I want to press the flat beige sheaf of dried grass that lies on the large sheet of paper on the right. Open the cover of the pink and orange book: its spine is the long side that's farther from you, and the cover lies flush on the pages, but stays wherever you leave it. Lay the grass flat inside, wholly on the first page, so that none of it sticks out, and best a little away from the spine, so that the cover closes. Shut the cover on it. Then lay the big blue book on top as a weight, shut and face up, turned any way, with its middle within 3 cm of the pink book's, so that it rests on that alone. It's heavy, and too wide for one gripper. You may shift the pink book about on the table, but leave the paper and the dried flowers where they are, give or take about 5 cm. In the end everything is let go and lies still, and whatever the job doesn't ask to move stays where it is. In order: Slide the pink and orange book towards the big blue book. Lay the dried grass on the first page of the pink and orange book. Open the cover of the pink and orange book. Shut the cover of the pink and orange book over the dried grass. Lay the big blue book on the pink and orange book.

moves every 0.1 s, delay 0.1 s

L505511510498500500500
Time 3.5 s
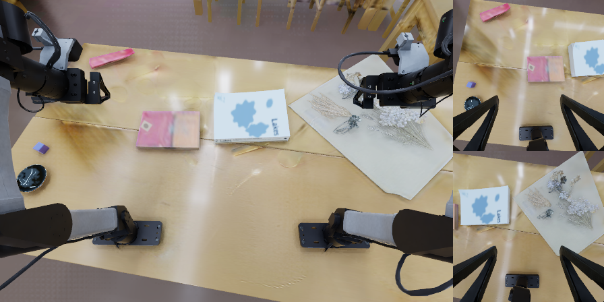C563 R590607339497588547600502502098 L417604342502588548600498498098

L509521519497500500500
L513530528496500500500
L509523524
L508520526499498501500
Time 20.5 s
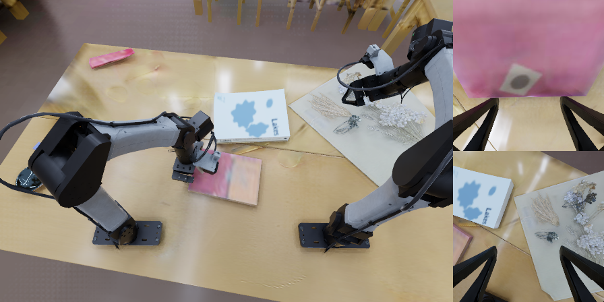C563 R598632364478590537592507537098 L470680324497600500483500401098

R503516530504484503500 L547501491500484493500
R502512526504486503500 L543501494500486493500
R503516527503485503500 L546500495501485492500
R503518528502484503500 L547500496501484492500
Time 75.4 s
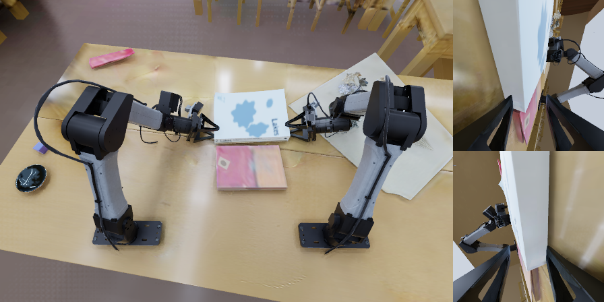C563 R556676364406533511532594492057 L490673359593536498536407502054

R477491492499496505500 L520494496505506496500
R474486491499496507500 L523488495507508494500
R474478492499496508500 L524480496507509493500
R473471494499496509500 L524472497508509492500
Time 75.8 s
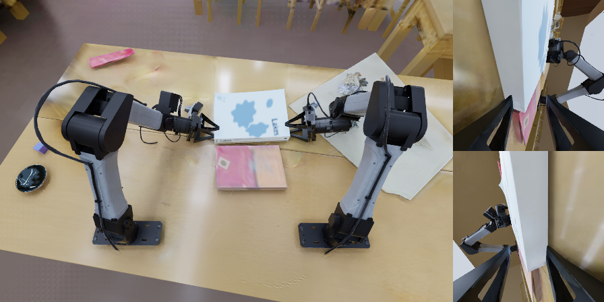C563 R556676364406532512532594491057 L490673359593536499536407503054

R473464495499496510500 L525465497508510491500
R473457496499496511500 L525458497508510490500
R472452496498496511500 L525454497507511489500
R472449496497496511500 L525450496507511488500
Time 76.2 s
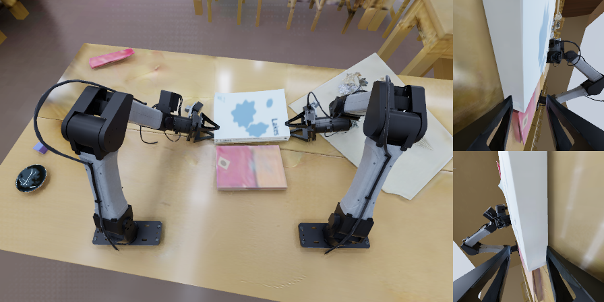C563 R556676364406533511532594489057 L490672359593536498536407506054

R472448495497497511500 L525449495506511488500
R472448494496497511500 L525449493505512488500
R472449493495497511500 L525450492504512488500
R472450492494496511500 L524450491504512487500
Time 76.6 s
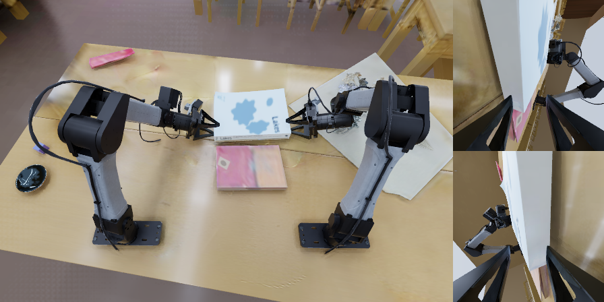C563 R556671365407534510533593485057 L490669360593536497537407510054

R472452489493497512500 L524451487504512487500
R473453486493497511500 L524452485503512487500
R473457480494497511500 L524454479504513487500
R474460476494497511500 L524457475504513486500
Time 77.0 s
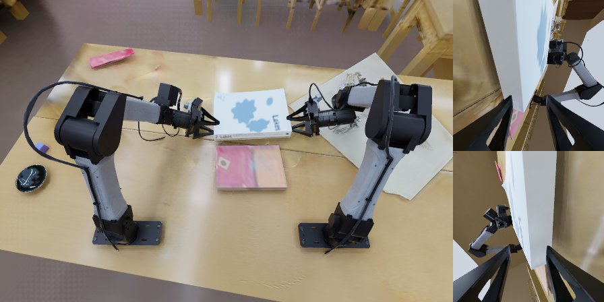C563 R556668365407535509533593481057 L490666359593537496537408514054

R476465472495498511500 L524460470505513486500
R477469468494498511500 L525463465506513486500
R479471468495498510500 L526464465507513486500
R480472470496498510500 L527464468508514486500
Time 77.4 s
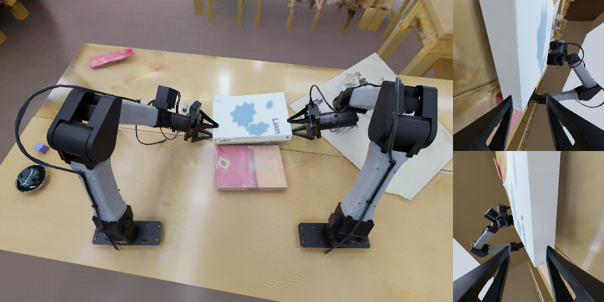C563 R556666359406535507532592478057 L489665354593537496537409518054

R481477474498498510500 L526468475510513487500
R481481477500498510500 L525472480512512487500
R481488480501498509500 L524478485514511488500
R481492483503498508500 L523482489515510489500
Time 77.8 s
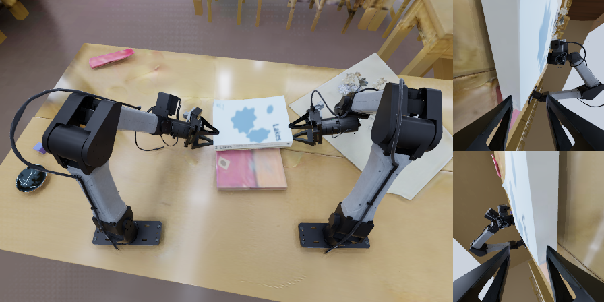C563 R556667355406535507532592479057 L490667349593537495537409518054

R485496485505498507500 L520488490514509491500
R489501486506497504500 L516495491514508494500
R496505488507497500500 L509501492512505497500
R503509490509496496500 L503507492511503500500
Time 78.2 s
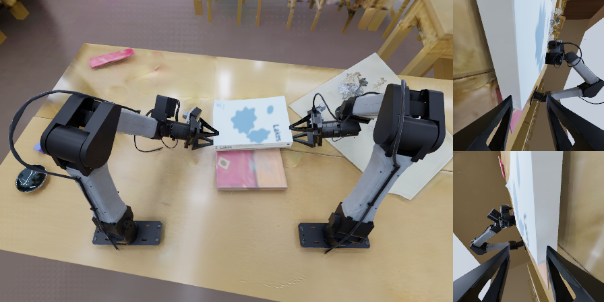C563 R556667354406531511529594484057 L490667348594535497535407512054

R507512494510497494500 L499511495509502502505
R511514500511497493500 L495513500506500504505
R508515505508497493513 L496511509505498504513
R505515508506497494513 L496511512504498504510
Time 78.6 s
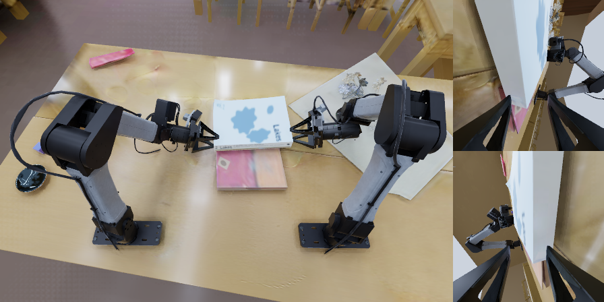C563 R558668353406532511531595490059 L490668346593536497536407505061

R502512510505497494507 L498511513502498503505
R502508507505498495500 L498510512502499503500
R501508506504498495511 L499510511501499502511
R500508507503498496511 L499510511501499502511
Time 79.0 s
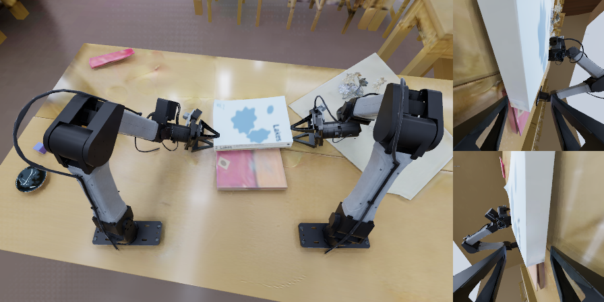C563 R559670356406533512532594493071 L489669348593537498537407504071

R500509509503498496506 L499510512501499502506
R499509509502498496500 L499510512
R498508507502498496500 L499508511
R498507504502498496500 L498508509
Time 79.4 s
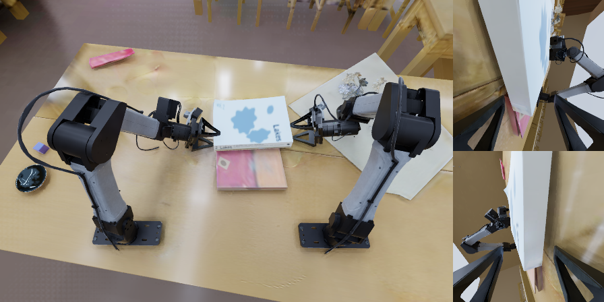C563 R560671359407533513533594493079 L490670350593537498537407503079

R498506502502498496500 L498508507
R498506500502498496500 L498507506
R498506500502498496500 L499507505
R498506500502498496500 L499507505
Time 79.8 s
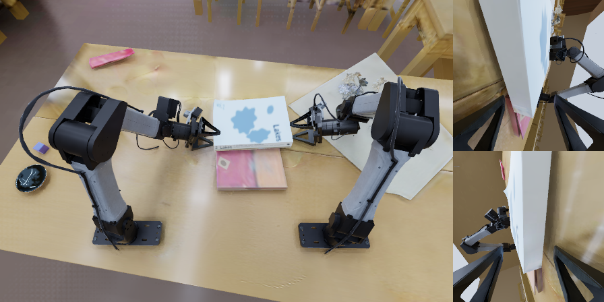C563 R559672359407533513533594493079 L489671351593537498537407503079

R498505499502498497500 L499507505
R498505499502497497500 L499507505
R498505499502497497500 L499507505
R498505499502497497500 L499506505
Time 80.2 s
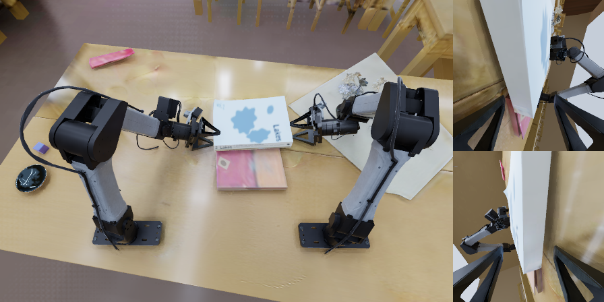C563 R560672360407533513533594493079 L490671351593537498537407503079

R498505498501497497500 L499503504
R497504497501498497500 L499501503
R498504497501498497500
R498504497501498497500
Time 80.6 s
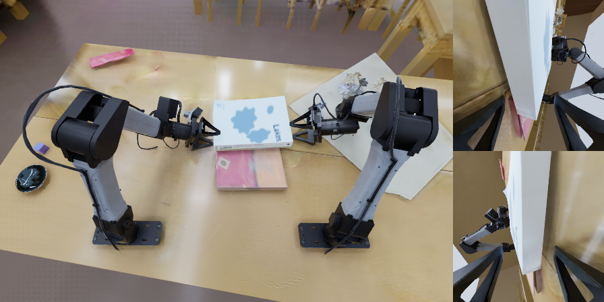C563 R559672360407534513533594494079 L489672352592538499538408503079

R499504497501498497500
R499504498501498497500
R498503498501498497500
R498503498501498497500
R498503498501498497500
R499503498501499497500
R499503498501499497500
R499502498
R499502498
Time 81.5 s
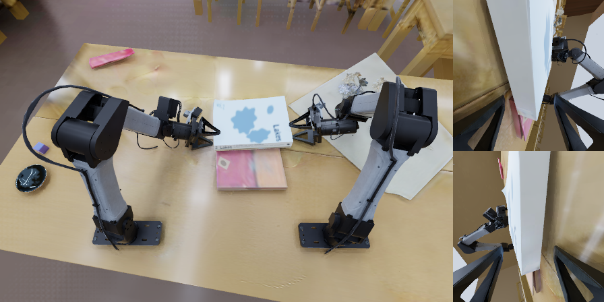C563 R559673360407535512534594494079 L489672352592538499538408503079

R499501498
R499501498
R499501498
R492501499 L506501500
R485501499 L511501501
R480500500 L515501502
R479499502 L519500503
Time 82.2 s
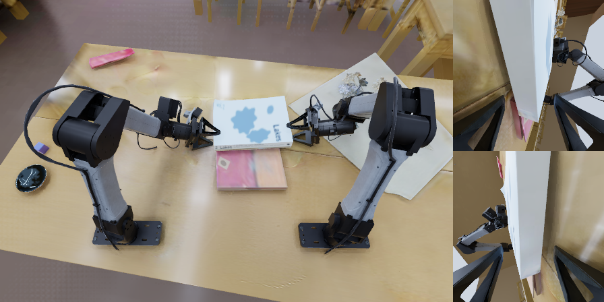C563 R556674359407535511534594493079 L490673352592539500539408504079

R484499504503500498494 L517499503500500499494
R488499505503501499494 L514499503500499499494
R495498505503501499488 L509498503501499499488
R499496505504501499488 L506497503501499499488
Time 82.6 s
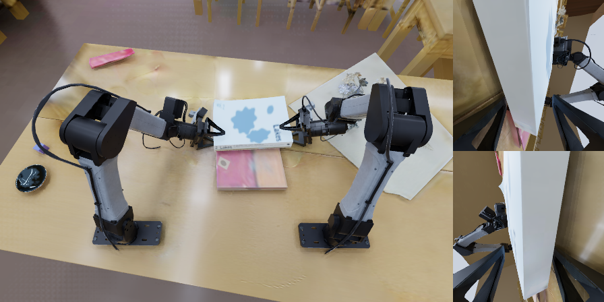C563 R551674359407535510534594493072 L494674353592539499539408504071

R501495504504501500488 L504496502502500498488
R502494504504501500488 L503496502502501498488
R501491504504501502488 L504492502503502497488
R500487505505501503488 L505486503505503495488
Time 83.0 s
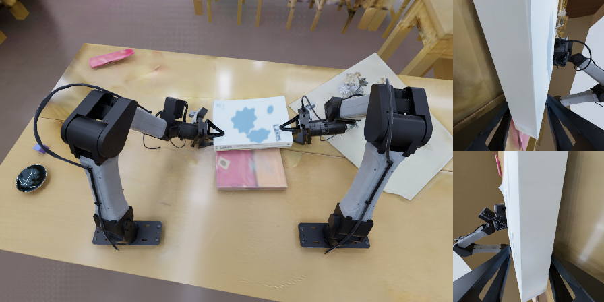C563 R551675360407536510535593493054 L494674353592539500539408504055

R499481505506501505488 L506480503507503494488
R498477506507501507494 L507476503509504493494
R498473504508501508494 L508471501510505492494
R498468502509501508494 L508466500511505492494
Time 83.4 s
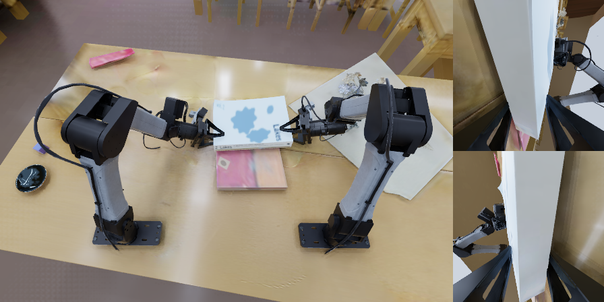C563 R551675360407536510536593493051 L494674353592539500539408505054

R497464500511501509504 L508461498513505491504
R497459498512501509500 L508457495514505491500
R496456496514501509500 L508453493516505491500
R496454496516501509500 L508450494518505491500
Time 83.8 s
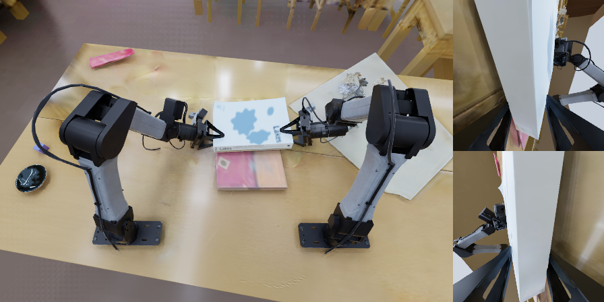C563 R551674357407536511535593491051 L494674351592539499539408506054

R496454491517501509500 L508451489519506491500
R495456486518501509500 L508453484520506491500
R494461477517501509500 L507458476519507491500
R493465472517501509500 L506462471519507491500
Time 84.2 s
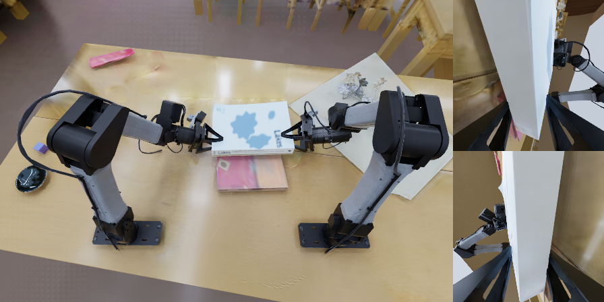C563 R550671349408536512535593489051 L493670345592538497538408505054

R493467472518501509500 L506463471520507491500
R493467473519501509500 L506464471520507490500
R493468474519501509500 L506465472521507490500
R493469474520501509500 L507466473521507490500
